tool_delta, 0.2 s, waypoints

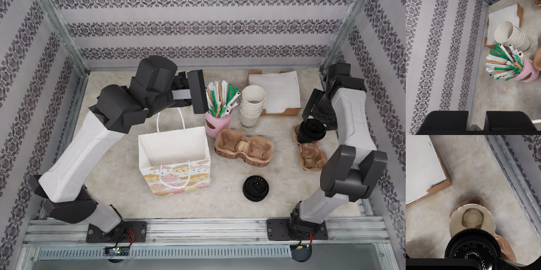R 382 789 486, 16 94 29, 88 -1 -47, 65. L -88 553 471, 41 54 74, 15 76 -63, 0. Camera 955, -1 87 50, 100 1 0

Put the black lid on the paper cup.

R507500506500500500497 L500500500
